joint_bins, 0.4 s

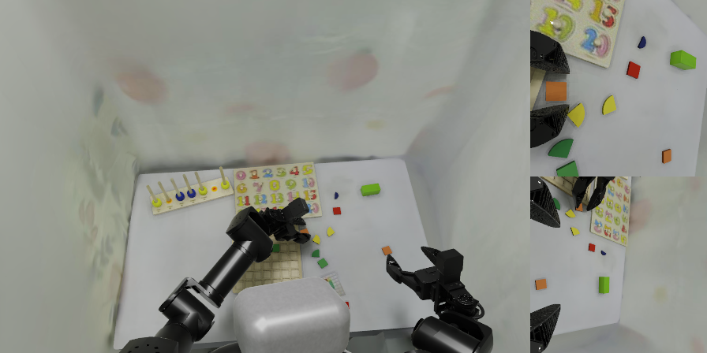R joints 18 -6 -28 -153 17 70 60, 379 -335 245, 79 22 -57, 26 -97 -2, 92. L joints -34 3 -40 -66 -13 39 -45, 521 -87 23, 24 -60 -76, -94 -35 -1, 39. Camera 3 19 1287, 50 3 -87, 3 -100 -1

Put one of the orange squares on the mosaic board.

128 128 128 128 128 128 128 255 122 135 113 132 154 127 143 110
